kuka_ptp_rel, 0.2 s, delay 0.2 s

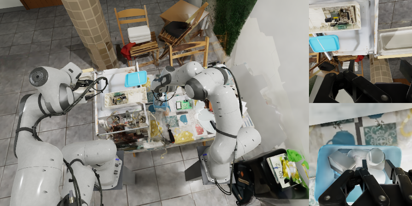R joints 23 49 7 -105 22 160 98, 559 -12 118, 2 25 -97, 100 -3 1, 41. L joints 4 -63 8 -160 2 127 6, 352 407 593, 49 -2 -87, -1 100 -3, 88. Camera -174 32 1330, 47 -1 -88, -5 -100 -2

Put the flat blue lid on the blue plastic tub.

R: PTP_REL {A1 -0.62, A2 -3.96, A3 -0.31, A4 -2.82, A5 0.38, A6 -1.26, A7 -0.62}
R: GRIP(41.3)
L: GRIP(88.8)
